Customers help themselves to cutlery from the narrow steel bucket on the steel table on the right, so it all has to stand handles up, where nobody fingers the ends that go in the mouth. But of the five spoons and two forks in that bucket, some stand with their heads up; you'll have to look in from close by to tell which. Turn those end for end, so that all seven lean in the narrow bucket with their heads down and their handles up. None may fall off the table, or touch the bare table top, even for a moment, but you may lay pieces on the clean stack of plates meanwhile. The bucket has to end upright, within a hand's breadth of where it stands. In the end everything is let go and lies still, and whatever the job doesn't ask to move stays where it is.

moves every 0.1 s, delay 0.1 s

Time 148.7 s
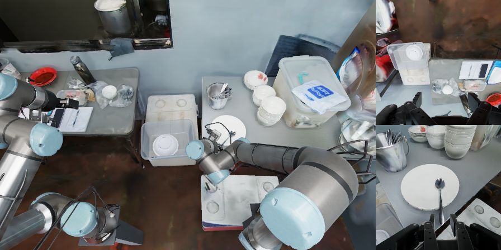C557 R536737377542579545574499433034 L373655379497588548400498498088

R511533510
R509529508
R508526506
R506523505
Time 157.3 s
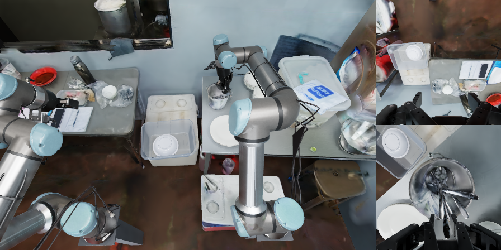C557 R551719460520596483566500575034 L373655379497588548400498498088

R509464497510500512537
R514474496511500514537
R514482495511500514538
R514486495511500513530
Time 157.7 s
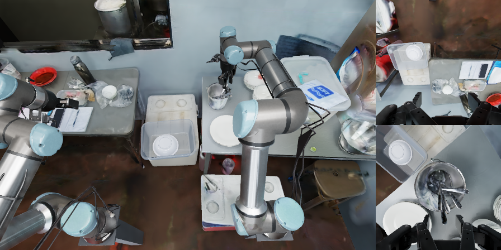C557 R553709460512599490566500575059 L373655379497588548400498498088

R511490496509500511523
R509492496507500508517
R506495498505500505508
R504497498503500503500
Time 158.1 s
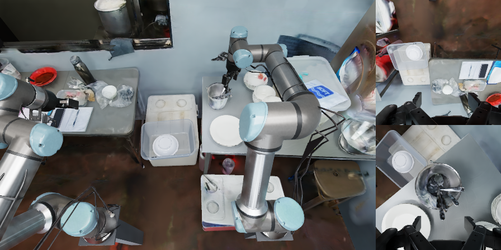C557 R556706459503600498566500575085 L373655379497588548400498498088

R502499499
hold
hold
hold
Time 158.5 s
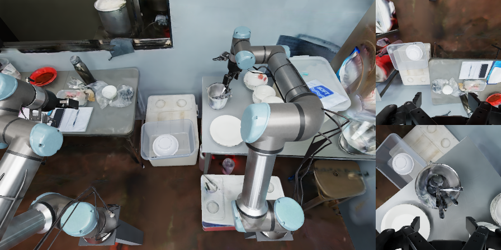C557 R556706458501600500566499575087 L373655379497588548400498498088

hold
hold
hold
hold
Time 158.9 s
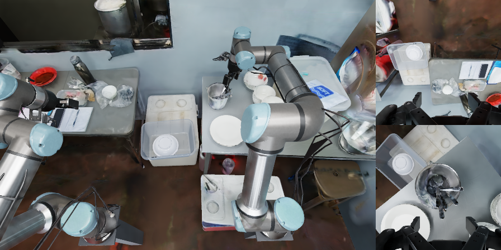C557 R556706458501600500566499575087 L373655379497588548400498498088

hold
hold
hold
hold
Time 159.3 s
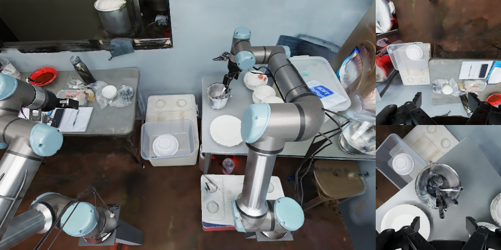C557 R556706458501600500566499575087 L373655379497588548400498498088

hold
hold
hold
hold
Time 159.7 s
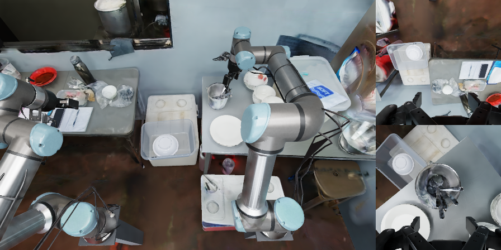C557 R556706458501600500566499575087 L373655379497588548400498498088

done
